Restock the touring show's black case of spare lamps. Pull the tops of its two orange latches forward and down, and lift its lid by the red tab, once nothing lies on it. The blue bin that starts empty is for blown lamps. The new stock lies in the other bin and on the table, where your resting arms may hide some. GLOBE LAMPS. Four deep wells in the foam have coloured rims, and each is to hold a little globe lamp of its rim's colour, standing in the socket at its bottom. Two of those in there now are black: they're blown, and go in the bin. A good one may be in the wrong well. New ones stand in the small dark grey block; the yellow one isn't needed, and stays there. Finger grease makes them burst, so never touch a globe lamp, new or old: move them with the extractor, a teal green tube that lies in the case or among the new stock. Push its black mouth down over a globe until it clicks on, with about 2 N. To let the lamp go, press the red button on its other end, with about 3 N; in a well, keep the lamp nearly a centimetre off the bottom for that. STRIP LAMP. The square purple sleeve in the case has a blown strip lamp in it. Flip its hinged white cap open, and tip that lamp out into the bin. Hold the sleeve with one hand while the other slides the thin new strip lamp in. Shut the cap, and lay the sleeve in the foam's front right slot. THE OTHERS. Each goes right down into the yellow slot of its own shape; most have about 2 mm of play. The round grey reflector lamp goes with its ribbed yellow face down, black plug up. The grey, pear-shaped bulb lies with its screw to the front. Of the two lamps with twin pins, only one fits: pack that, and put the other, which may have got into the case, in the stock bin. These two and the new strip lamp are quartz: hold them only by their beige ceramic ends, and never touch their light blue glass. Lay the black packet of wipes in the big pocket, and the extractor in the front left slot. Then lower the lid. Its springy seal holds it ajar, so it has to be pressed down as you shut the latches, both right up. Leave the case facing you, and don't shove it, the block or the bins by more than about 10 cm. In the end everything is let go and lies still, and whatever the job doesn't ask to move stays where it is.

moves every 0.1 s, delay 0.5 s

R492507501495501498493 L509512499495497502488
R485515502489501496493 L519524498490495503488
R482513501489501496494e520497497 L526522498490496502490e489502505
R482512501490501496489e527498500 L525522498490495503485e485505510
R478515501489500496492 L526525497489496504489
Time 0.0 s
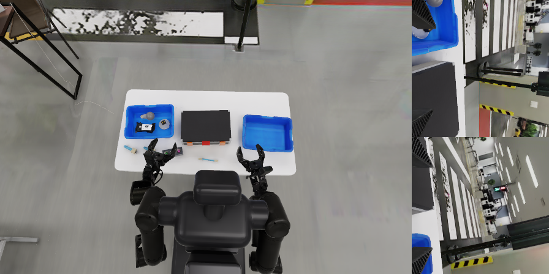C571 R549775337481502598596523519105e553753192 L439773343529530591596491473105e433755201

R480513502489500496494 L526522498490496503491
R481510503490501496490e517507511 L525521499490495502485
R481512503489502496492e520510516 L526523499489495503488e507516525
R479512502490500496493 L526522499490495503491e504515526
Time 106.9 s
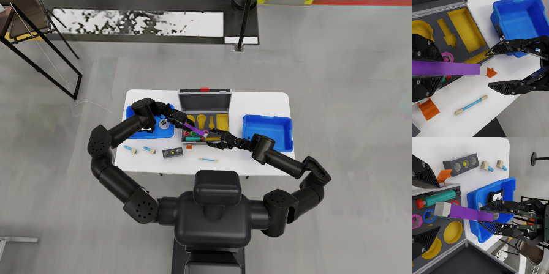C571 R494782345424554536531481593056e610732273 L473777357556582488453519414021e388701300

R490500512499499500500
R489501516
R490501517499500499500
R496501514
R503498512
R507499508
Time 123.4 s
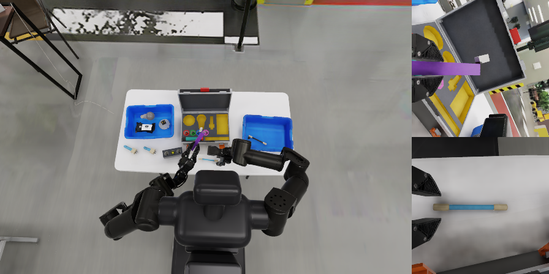C571 R511825319473596504513500599033e595738287 L477790339536526589584532456021e390749230

R499506498
R498506499e499498503
R498507498e499498503
R499505500
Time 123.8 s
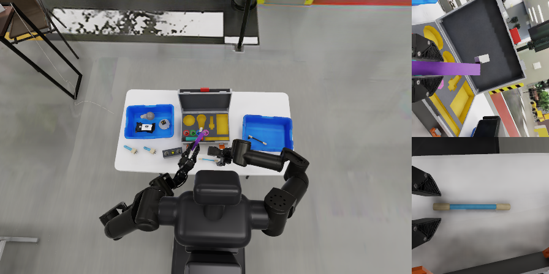C571 R511828319473596504513500599033e595738287 L477790339536527589584532456021e390749230

R500500500
R500500500
hold
hold
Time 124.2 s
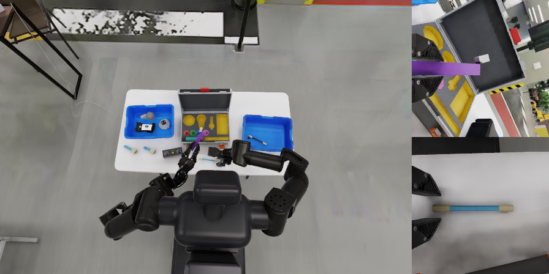C571 R511830319473596503513500599033e594739287 L477790339536527589584532456021e390749230

R499499499
R499498499
R499498499500500501467
R498498499501500501467
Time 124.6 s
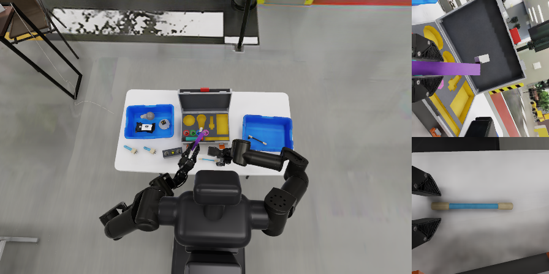C571 R511830319473596504513500599033e594738288 L477790339536527589584532456021e390749230

R499499499500500500477
R499500499500500500490
R500500500500500500490
R500500500500500500490
hold
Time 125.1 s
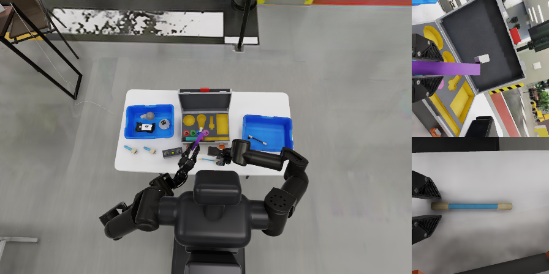C571 R511830319472596504513500599018e594738288 L477790339536527589584532456021e390749230

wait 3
R501485500
R501470501501498500490
R500460504503498500490
R500472503
R502473504503496499490e503482510
R506468504504494497490e504474515
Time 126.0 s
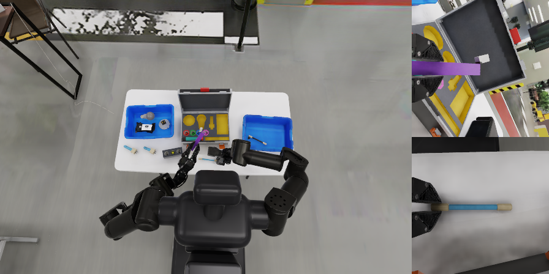C571 R511829318473596503513500599012e594738288 L477790339536527589584532456021e390749230

R507461508506492496490
R505474504504494497490
R506474503504494497490
R508469503504493496490
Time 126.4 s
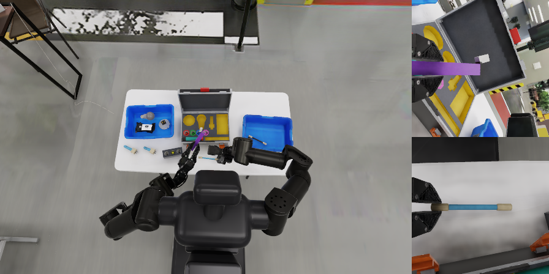C571 R511817318473596504511499599012e596733290 L477790339536527589584532456021e390749230

R507462507506491496490
R505475505505494497490e502470510
R507476507506493496490e501464510
R510470511507490494490
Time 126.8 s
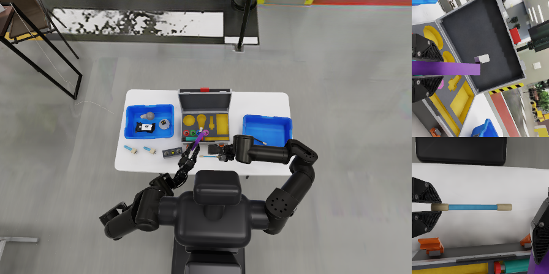C571 R514805320477597507502493600012e598724295 L477790339536527589584532456021e390749230

R509467513507490495490
R509469515508489494490
R511469518509487493490
R508478513507490495490e499460500
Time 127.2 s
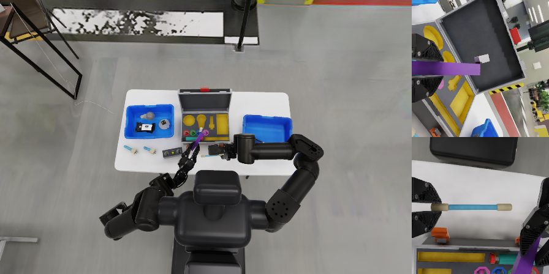C571 R516794321481598511492487599012e599713298 L477790339536527589584532456021e390749230

R509481515507490494490e499460497
R511478521509487492490
R511475526511485491490
R511477525510485491490
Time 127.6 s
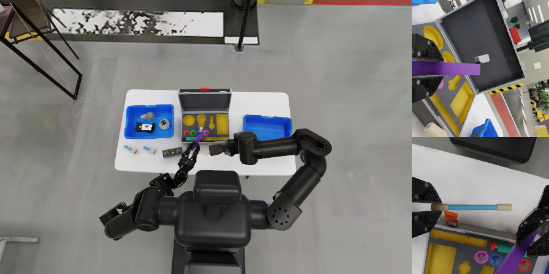C571 R519782327486597518476479595012e599697300 L477790339536527589584532456021e390749230

R510479527509485491490 L513501496
R511480530510485491490 L527502492
R511483533510486492490 L534502491
R509485532509487492490 L531501492
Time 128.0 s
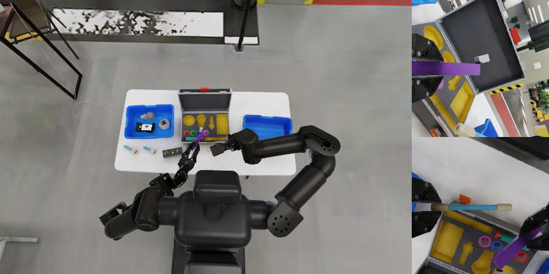C571 R522773334490596528458471586012e599681299 L477790339536527589584532456021e391749230

R507490523506492494490 L520501495
R505492519505494496490 L516501496
R503492519504493496490 L515502497
R503492520504494496490 L515501496
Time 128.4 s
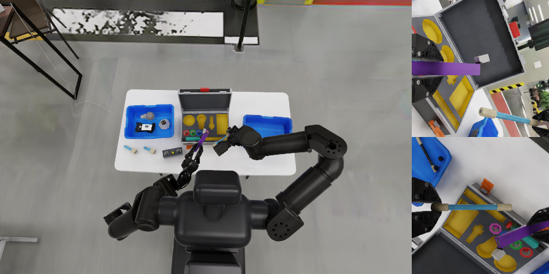C571 R525764346493592539436466569012e598669295 L484791337536527589584533457021e394753229

R503493517504495497490 L512501497
R503495513503496497490 L509500498
R502496509502497498490 L506500499
R498499505502498499490 L503500500
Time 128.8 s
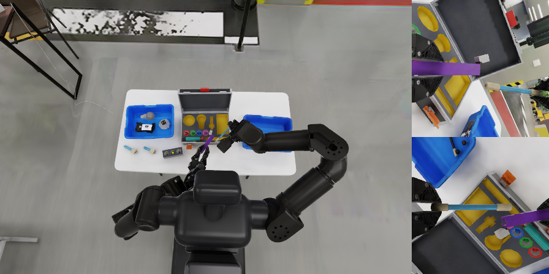C571 R527760355494588546425465557012e597665294 L492791335536527589584532456021e401757229

R496502503502497499490
R494504502502497498490
R495506502502497498490
R494505503502497498490
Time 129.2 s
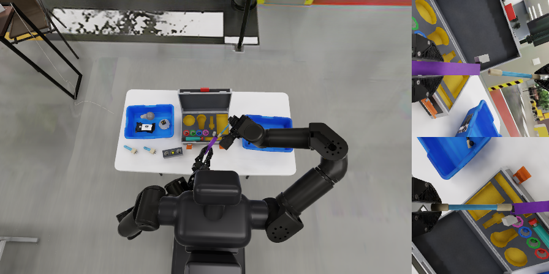C571 R528758361494587550420466550012e596663293 L497792333536527589584532456021e404759229

R497504501
hold
hold
hold
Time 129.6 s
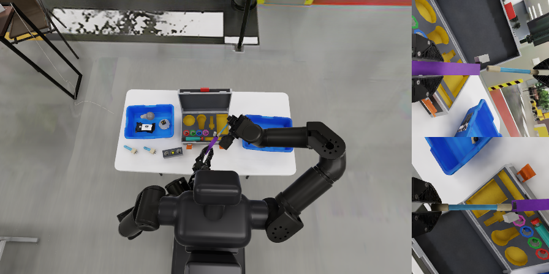C571 R526758362494585552418466546012e595662294 L497792333536527589584532456021e404760229

hold
hold
hold
R501503502
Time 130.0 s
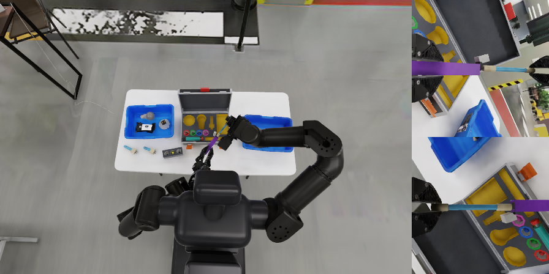C571 R525760363494585553416467544012e593662296 L497792333536527589584532456021e404760229

R501505503499499499490
R501507503
R501504503
R501503501
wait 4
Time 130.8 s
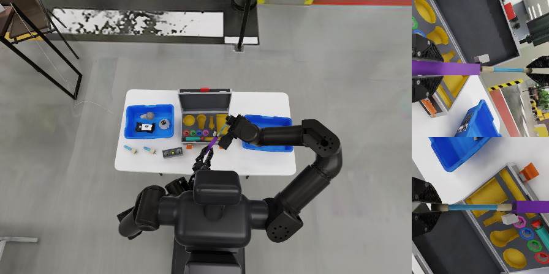C571 R525761364495585553416468543012e592663296 L497792333536527589584532456021e404760229

hold
R499501500499500500490
R498502499
R497503497
R496503496
R495504495
R495504495
R495505494
